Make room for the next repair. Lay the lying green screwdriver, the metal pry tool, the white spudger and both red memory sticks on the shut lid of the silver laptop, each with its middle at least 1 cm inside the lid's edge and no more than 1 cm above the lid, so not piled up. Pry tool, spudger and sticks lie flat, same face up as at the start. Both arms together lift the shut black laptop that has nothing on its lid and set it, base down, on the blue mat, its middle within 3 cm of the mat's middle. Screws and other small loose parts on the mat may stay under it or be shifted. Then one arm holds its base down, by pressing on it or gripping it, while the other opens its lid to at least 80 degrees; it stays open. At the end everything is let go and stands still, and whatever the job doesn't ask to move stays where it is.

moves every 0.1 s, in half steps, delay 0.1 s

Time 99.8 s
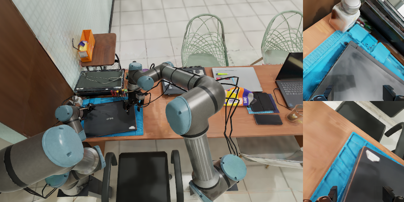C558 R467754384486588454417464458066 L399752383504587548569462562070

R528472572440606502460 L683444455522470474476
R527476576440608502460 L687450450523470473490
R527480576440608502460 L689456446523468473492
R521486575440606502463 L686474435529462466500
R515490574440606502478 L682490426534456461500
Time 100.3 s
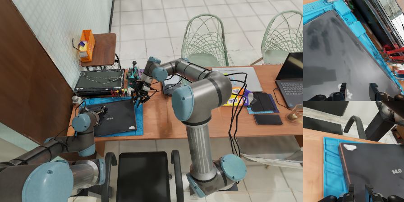C558 R471750394456572446411459519015 L426745376507581559553447567039

R509496568444598503490 L674508416540448454500
R504500563448592504493 L664528405543444449500
R490510569448592504500 L643540407543446449500
R480518575446596504500 L626546413543448450500
R463532580444600503500 L595556430532462462500
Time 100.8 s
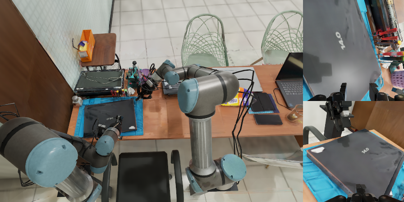C558 R471749405429557458435471570000 L452747365505567574521427565039

R450542581443602505500 L570566447523474473500
R451540567450588505500 L543562465514484483500
R456536555458574504500 L525554479509492490500
R467526535468552505500 L515538489503496495500
R479516520479532503500 L508524494
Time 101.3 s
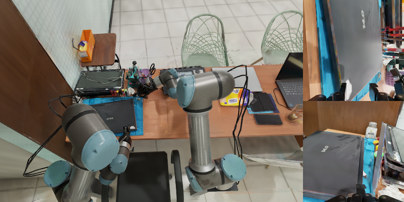C558 R465754416415549480472491596000 L461755357502557582503418557039

R488510507489518504500 L505512497
R495506503494508501500 L504506499
R498504500
hold
hold
